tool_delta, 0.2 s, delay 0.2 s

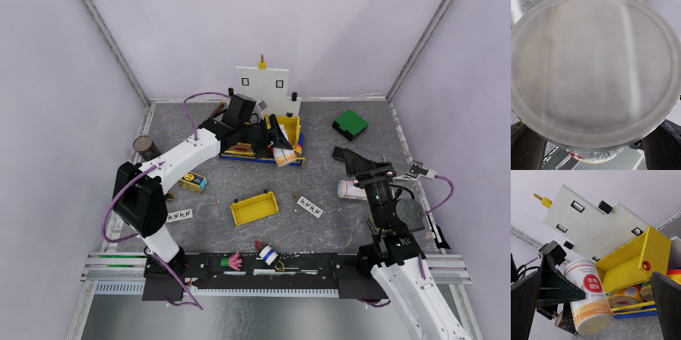R 247 569 357, -13 -22 97, 52 81 26, 83. L 59 640 430, 76 59 26, 63 -77 -10, 64. Camera 857, -3 87 49, 100 3 0

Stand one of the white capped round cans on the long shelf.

R500499501502501502501 L584504490511539549459
